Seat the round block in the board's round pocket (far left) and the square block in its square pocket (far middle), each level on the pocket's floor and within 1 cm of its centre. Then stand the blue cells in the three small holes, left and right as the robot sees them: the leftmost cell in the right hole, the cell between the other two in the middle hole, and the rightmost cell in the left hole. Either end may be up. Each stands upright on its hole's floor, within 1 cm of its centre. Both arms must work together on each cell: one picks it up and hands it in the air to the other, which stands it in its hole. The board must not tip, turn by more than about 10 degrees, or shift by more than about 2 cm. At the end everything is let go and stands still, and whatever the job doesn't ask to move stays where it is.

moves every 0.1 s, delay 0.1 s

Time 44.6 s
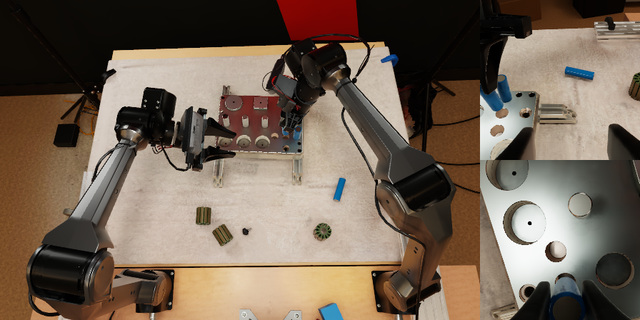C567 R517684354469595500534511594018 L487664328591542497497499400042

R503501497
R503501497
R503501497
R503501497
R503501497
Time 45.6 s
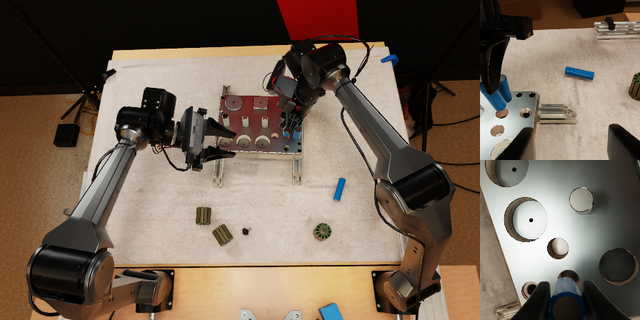C567 R518684353470595498535513593018 L487664328591542497497499400042

hold
R500503500499500500490
R500507500498500500490
R500511500497500499490
R500515500497500498490
R500516500497500498490
R500514501497500499490
R499512502
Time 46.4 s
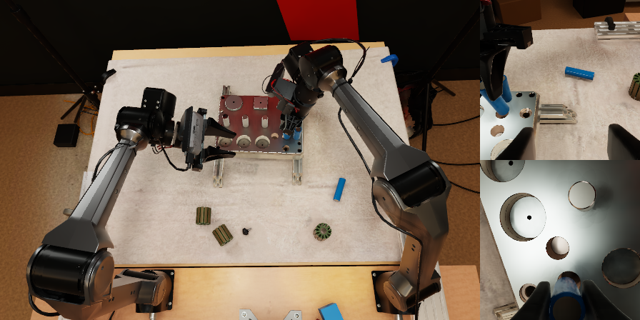C567 R518688353471596496536515592018 L487664328591542497497499400042

R498510504
R498510504500500500490
R498510504501500500490
R500511502504500502490
R501511500507500504490
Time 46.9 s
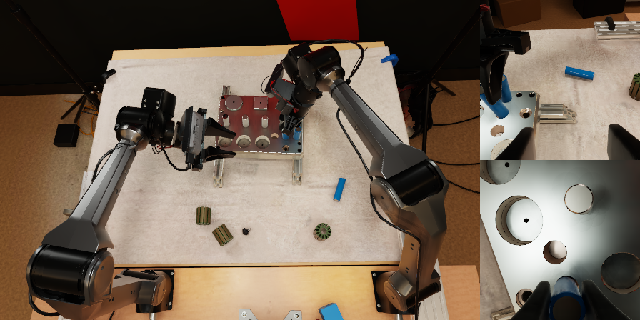C567 R518689353471596496536515592018 L487664328591542497497499400042

R502508498508500505490
R502506497509499505490
R502506497509499505490
R503506497509499506490
R502506497508499505490
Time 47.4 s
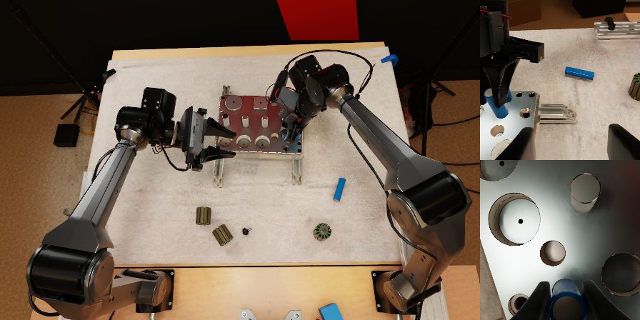C567 R518692352465593508535505594018 L487664328591542497497499400042

R502506498507500505490
R501504499504500503490
R501503500
hold
hold
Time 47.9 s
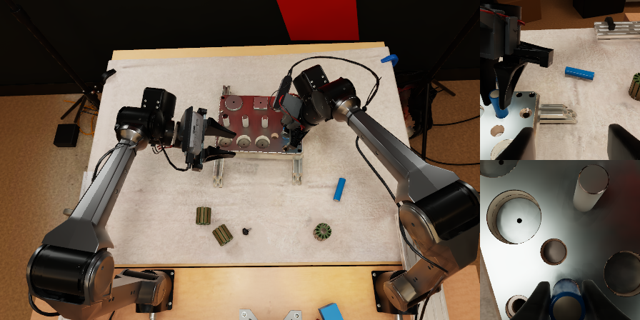C567 R519693351462591514535500594018 L487664328591542497497499400042

hold
hold
R501501500500500501514
R501501500500500501513
R500501500500500501510
R499499501
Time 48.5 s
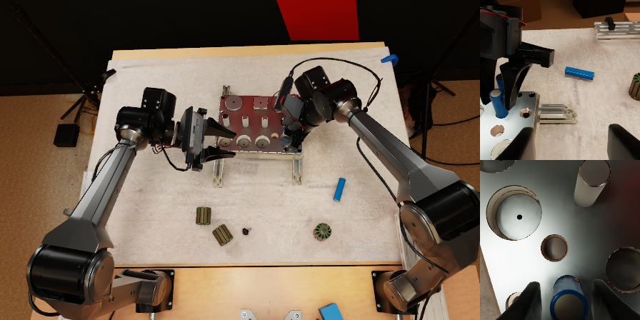C567 R519694351462591514535501594030 L487664328591542497497499400042

R498497502
R498498501
R499494501
R499490501
R502479498500504500500
R505470494499508499500
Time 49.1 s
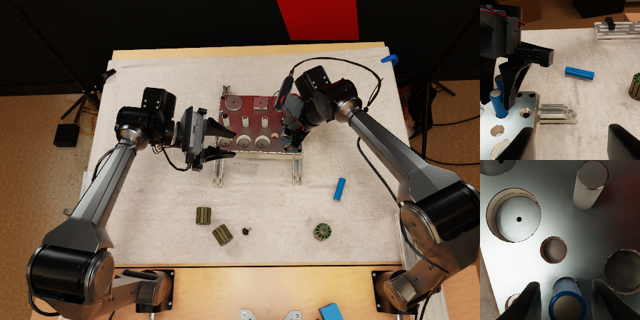C567 R519693351461591514535500594030 L487664328591542497497499400042

R514466484498520498512
R522467477497529497512
R533480466496540496506
R539494457494547496500
R544509452493551496500
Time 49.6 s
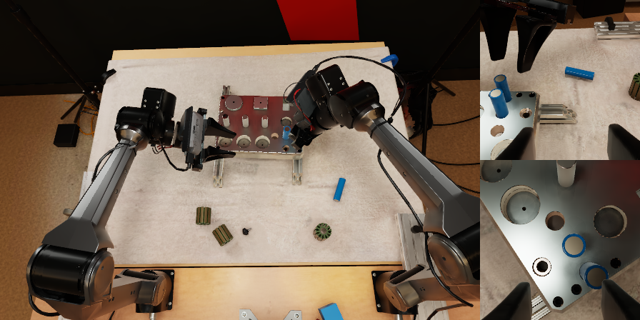C567 R526680343468592525565502576041 L487664328591542497497499400042

R545515453494553496500
R544522456494553497500
R543526458494553498500
R538534462494551499500
R534540465495549499500
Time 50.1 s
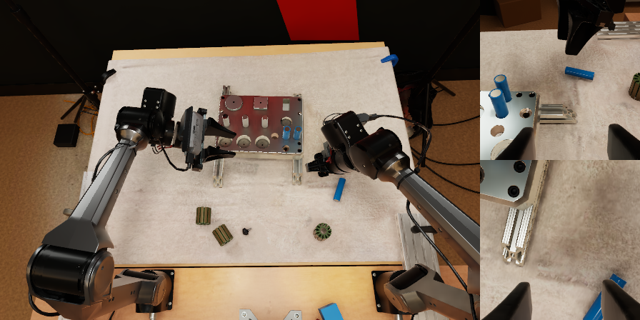C567 R544687323493595529599503514041 L487664328591542497497499400042

R526542474496540499500
R519540483498532499500
R510529493500520499500
R505522499500511498500
R503513501500505497500
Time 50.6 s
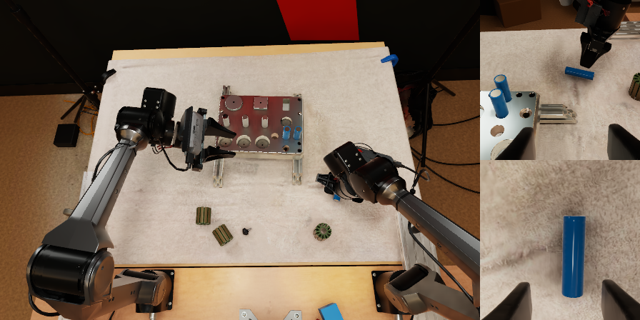C567 R552702314505597524594503466041 L487664328591542497497499400042

R502508501500502497500
R503504500500501497500
R503504500
R503504500500501497500
R503504499500501497500
